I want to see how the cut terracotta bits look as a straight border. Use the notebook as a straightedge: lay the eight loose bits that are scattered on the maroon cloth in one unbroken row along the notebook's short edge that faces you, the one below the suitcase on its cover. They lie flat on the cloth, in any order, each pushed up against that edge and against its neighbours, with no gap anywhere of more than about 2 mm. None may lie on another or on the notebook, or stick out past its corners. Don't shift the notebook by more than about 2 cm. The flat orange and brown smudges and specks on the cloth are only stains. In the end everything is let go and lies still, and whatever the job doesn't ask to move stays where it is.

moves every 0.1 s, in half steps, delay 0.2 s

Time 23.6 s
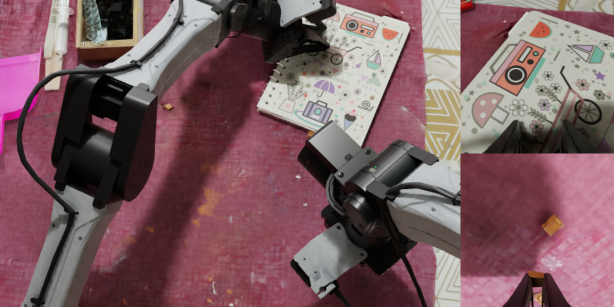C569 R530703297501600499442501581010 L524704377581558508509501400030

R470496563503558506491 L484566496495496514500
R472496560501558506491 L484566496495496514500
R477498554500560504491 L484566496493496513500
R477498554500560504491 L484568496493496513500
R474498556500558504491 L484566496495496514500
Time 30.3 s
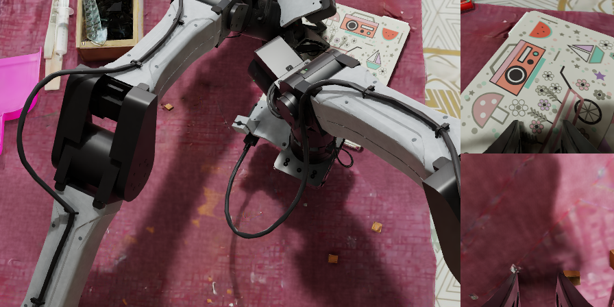C569 R516708325501600499546500589029 L524704377581558508509501400030

R503498506 L484566496495496514500
L484566496495496514500
L484566496495496514500
L484566496493496513500
L484566496493496513500
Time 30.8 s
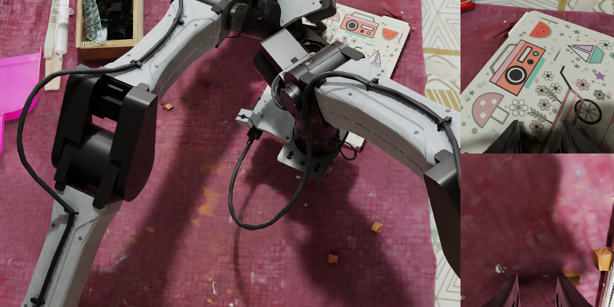C569 R516708326501600499546500589029 L524704377581558508509501400030

L484566496495496514500
L484566496495496514500
L484566496493496513500
R502500504 L484566496493496513500
R503502508 L484566496495496514500
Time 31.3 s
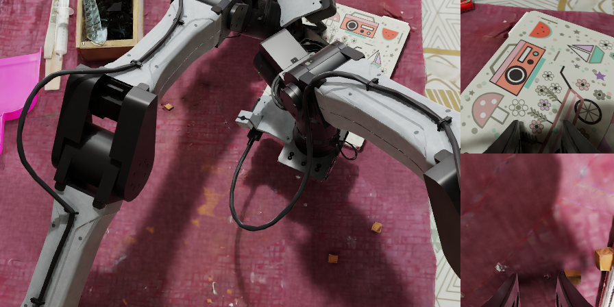C569 R517708326501600499544500590029 L524704377581558508509501400030

R505502513 L484566496495496514500
R505504513 L484566496495496514500
R503502512 L484568496493496513500
R503500512 L484566496493496513500
R501500510 L484566496495496514500
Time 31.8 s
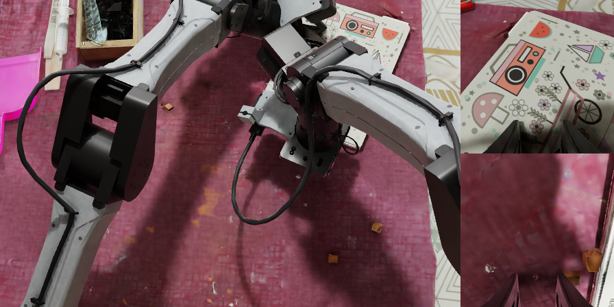C569 R517708328501600499545500590029 L524704377581558508509501400030

R499500510 L484566496495496514500
R500502504500508500500 L484566496493496513500
R500502502500518500500 L484568496493496513500
R502502502500526500500 L484566496495496514500
R502504502500532500500 L484566496495496514500
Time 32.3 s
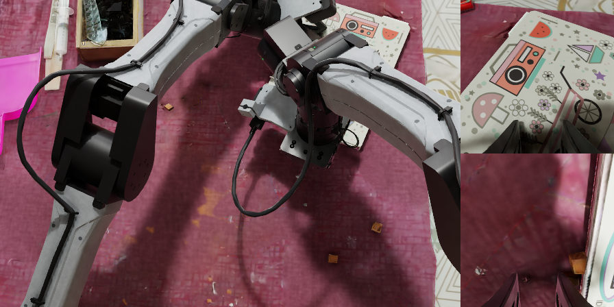C569 R517707330501600499546500589029 L524704377581558508509501400030

R501504506500526500500 L484566496493496513500
R501504508500518500500 L484568496493496513500
R501502508500510500500 L484566496495496514500
R502502504498508500500 L484566496495496514500
L484566496493496513500
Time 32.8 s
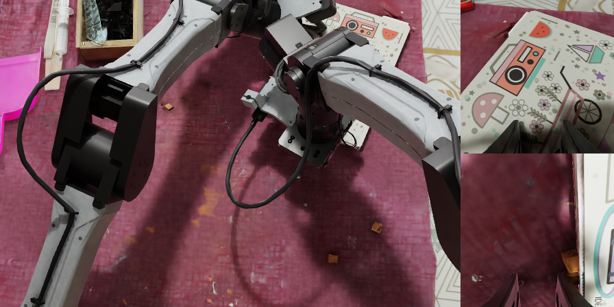C569 R518708331501600499555500583029 L524704377581558508509501400030

L484566496493496513500
L484566496495496514500
L484566496495496514500
L484566496493496513500
L484566496493496513500
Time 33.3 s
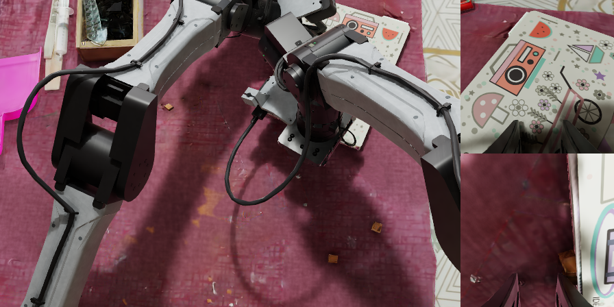C569 R518708331501600499556500583029 L524704377581558508509501400030

L484566496495496514500
L484566496495496514500
L484566496493496513500
R505490488504498500506 L484566496493496513500
R510480477508498503506 L484566496495496514500
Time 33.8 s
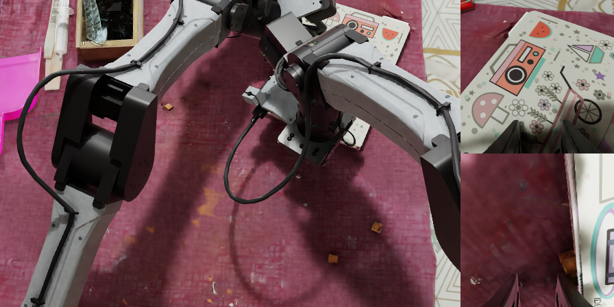C569 R517708331501600498558501582029 L524704377581558508509501400030

R522460458504498500500 L484566496495496514500
R533438447500498496500 L484568496493496513500
R528442459504514500500 L484566496493496513500
R523460472510530505500 L484566496495496514500
R523480468508542505500 L484566496495496514500
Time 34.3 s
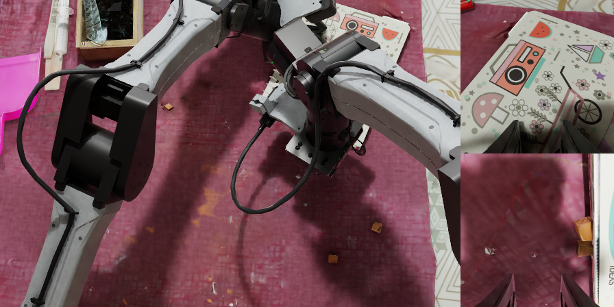C569 R521703325500600497559502581034 L524704377581558508509501400030

R522490462504546504500 L484566496495496514500
R520488460504548504500 L484566496493496513500
R518486462503550506500 L484566496493496513500
R518484462505552507500 L484566496495496514500
R518486460503552506500 L484566496495496514500
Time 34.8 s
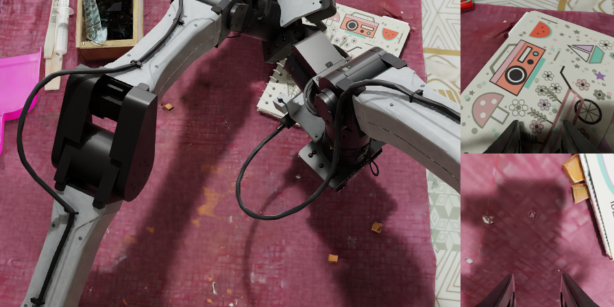C569 R525702319499600499581501559034 L524704377581558508509501400030

R518488458503552508500 L484568496493496513500
R516490457503552508500 L484566496493496513500
R513490453503552508500 L484566496495496514500
R507490450503548508500 L484566496495496514500
R507490450503548508500 L484566496493496513500
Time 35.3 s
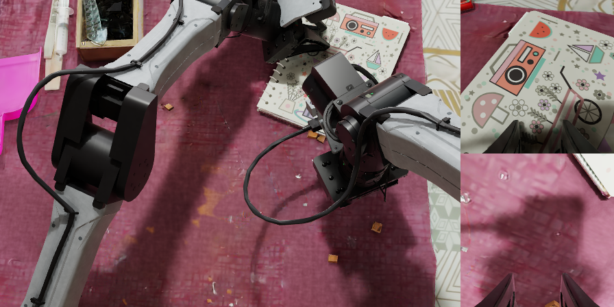C569 R529702312497600501596502529034 L524704377581558508509501400030

R509490453503550508500 L484568496493496513500
R509492455503550508500 L484566496495496514500
R509494455503548506500 L484566496495496514500
R509496453503548506500 L484566496493496513500
R511498453503548506500 L484568496493496513500
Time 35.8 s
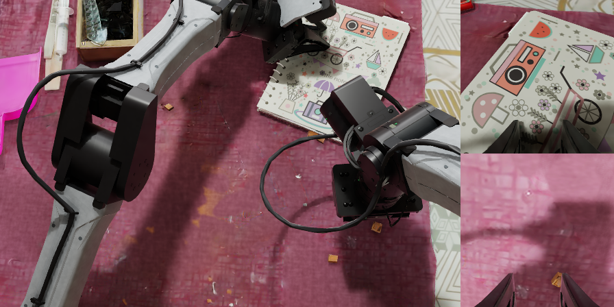C569 R533702306496600504600504500034 L524704377581558508509501400030

R513498455505550507500 L484566496495496514500
R514496457506550505500 L484566496495496514500
R510506479502536500500 L484566496493496513500
R508514501498522496500 L484568496493496513500
R507520511497510494500 L484566496495496514500
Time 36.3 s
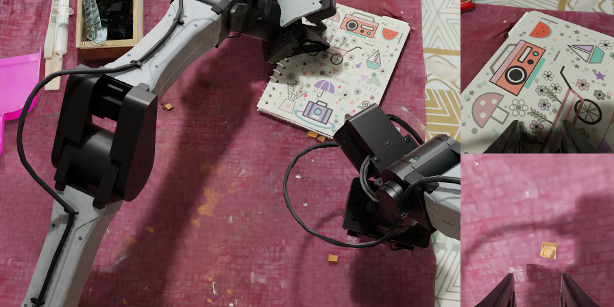C569 R535702300494600506595508469034 L524704377581558508509501400030

R505516511499504494500 L484566496495496514500
R502508516502502496500 L484566496493496513500
R502506516502500496500 L484566496493496513500
R505512515500500496500 L484566496495496514500
R505512515500498496500 L484566496495496514500
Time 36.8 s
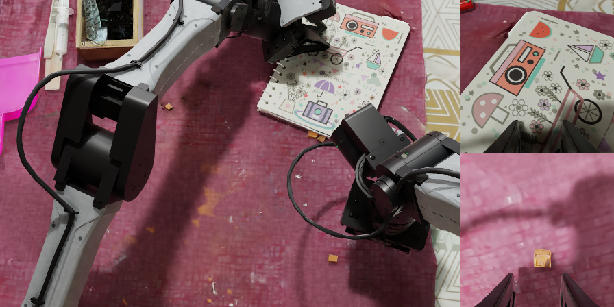C569 R536706301497600501593503464034 L524704377581558508509501400030

R505510509499496494500 L484566496493496513500
R506508503497496494500 L484566496493496513500
R506502503498496496500 L484566496495496514500
R506500503502494496500 L484566496495496514500
R506500501502494496500 L484566496495496514500
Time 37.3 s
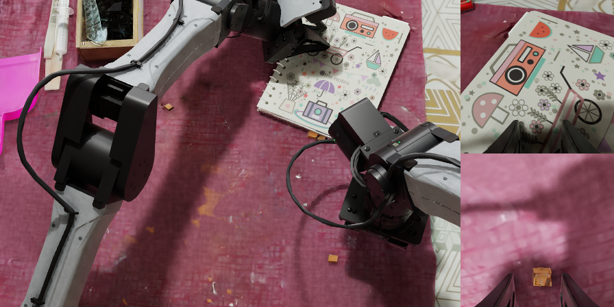C569 R536708302499600498593500462034 L524704377581558508509501400030

R504500498502494496500 L484566496493496513500
R504500498502494496500 L484566496493496513500
R504500498502494496500 L484566496495496514500
R504500498502494496500 L484566496495496514500
R504500498502494496500 L484566496495496514500
R504500498502494496500 L484566496493496513500
R504500498 L484566496493496513500
R506500499 L484566496495496514500
R506500499 L484566496495496514500
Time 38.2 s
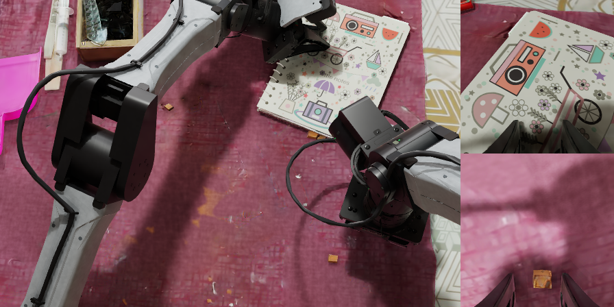C569 R536708303499600498593500464034 L524704377581558508509501400030

R504500498 L484566496495496514500
R504500498 L484566496493496513500
R504500498 L484568496493496513500
R506500499 L484566496495496514500
R506500499 L484566496495496514500
R506500499 L484566496493496513500
R506500499 L484566496493496513500
R506500499 L484566496495496514500
R504500498 L484566496495496514500
R506500499 L484566496493496513500
R506500499 L484566496493496513500
R506500499 L484566496495496514500
R506500499 L484566496495496514500
R504500498500500498466 L484566496493496513500
R504500498500500498466 L484566496495496514500
R500500496500500500489 L484566496495496514500
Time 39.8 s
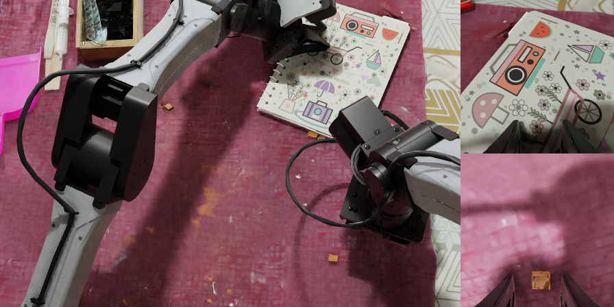C569 R537708303501600499593498464011 L524704377581558508509501400030

R497500494498500502490 L484566496495496514500
R495500493498500504490 L484566496493496513500
R495500493498500504490 L484566496493496513500
R495500493 L484566496495496514500
R495500493 L484566496495496514500
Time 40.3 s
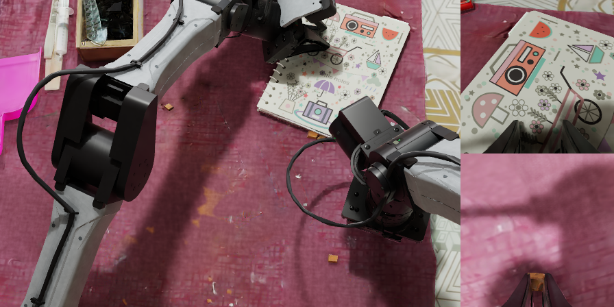C569 R538708303503600499593497464011 L524704377581558508509501400030

R492470495499500506490 L484566496493496513500
R492438495503500508490 L484566496493496513500
R481442506505492509490 L484566496495496514500
R470458523509484511490 L484566496495496514500
R470486517501476506490 L484566496493496513500
R471498507498470504490 L484566496493496513500
R469502511498462504490 L484566496495496514500
